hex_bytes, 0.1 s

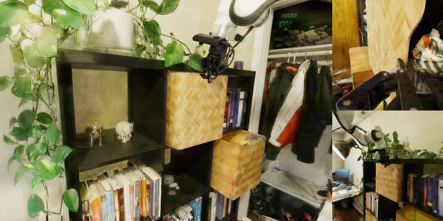R 190 -7 748, -15 95 26, -57 -30 77, 10. Camera 646, 1 18 98, 100 -3 0

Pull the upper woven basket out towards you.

8027BF7EB800800800FFF
